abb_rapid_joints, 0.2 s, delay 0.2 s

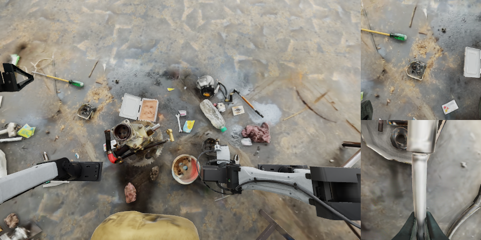R joints 89 107 47 -31 9 83, 33 -182 80, 16 -3 -99, 10 -99 5, 9. L joints 12 76 98 -84 6 11, 274 485 440, 47 0 -88, -1 -100 0, 98. Camera 60 6 850, 24 0 -97, 2 -100 1
T_ROB_R: MoveAbsJ [88.9,106.8,46.8,-31.5,9.1,82.7], vmax, fine, tool0;
T_ROB_R: g_MoveTo 8.7;
T_ROB_L: MoveAbsJ [11.8,76.5,98.4,-84.1,5.8,10.7], vmax, fine, tool0;
T_ROB_L: g_MoveTo 98.2;

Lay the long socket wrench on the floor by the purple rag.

T_ROB_R: MoveAbsJ [60.1,104.5,51.8,-37.8,8.1,56.0], vmax, fine, tool0;
T_ROB_R: g_MoveTo 0.0;
